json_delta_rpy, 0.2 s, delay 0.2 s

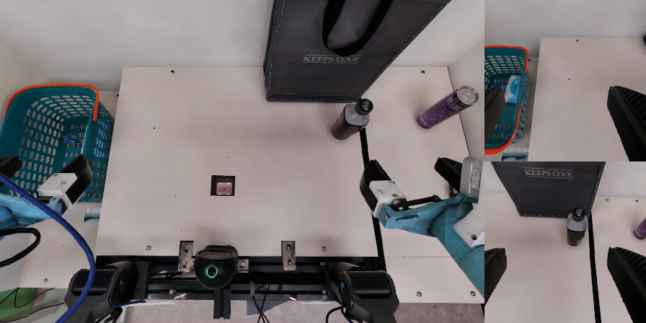R 207 -280 492, 78 2 -62, 4 -100 1, 94. L 212 285 490, 79 -2 -62, -1 -100 2, 94. Camera 112 -27 863, 27 1 -96, 0 -100 -1

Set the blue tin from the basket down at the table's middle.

{"left": {"position": {"x": 7.6, "y": 12.1, "z": -17.0}, "rotation": {"roll": -1.6, "pitch": 2.0, "yaw": 4.8}}}
